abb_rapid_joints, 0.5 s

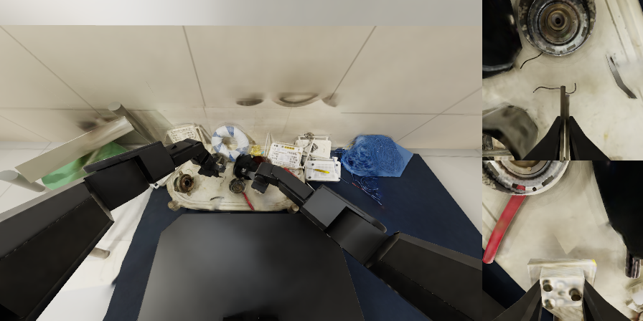R joints -19 11 47 -68 -16 22 76, 452 -72 88, -1 -3 -100, 88 -48 0, 33. L joints 43 -21 -72 48 -25 -62 14, 515 158 92, -16 -33 -93, -91 41 1, 7. Torso joints 322. Base. Camera 219 23 749, 51 1 -86, 0 -100 0
T_ROB_R: MoveAbsJ [-19.3,11.1,46.8,-68.2,-15.7,22.4,75.6], vmax, fine, tool0;
T_ROB_R: g_MoveTo 32.6;
T_ROB_L: MoveAbsJ [43.4,-21.1,-71.5,48.2,-24.8,-61.9,13.9], vmax, fine, tool0;
T_ROB_L: g_MoveTo 7.3;
Set_torso [322.1];
Set_base [0.0,0.0,0.0];

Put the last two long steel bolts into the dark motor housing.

T_ROB_R: MoveAbsJ [-19.3,10.9,48.3,-68.2,-16.9,20.6,75.5], vmax, fine, tool0;
T_ROB_R: g_MoveTo 0.0;
T_ROB_L: MoveAbsJ [34.7,-23.9,-46.0,48.3,-0.6,-60.1,-8.1], vmax, fine, tool0;
T_ROB_L: g_MoveTo 0.0;
Set_base [-0.1,0.0,0.0];
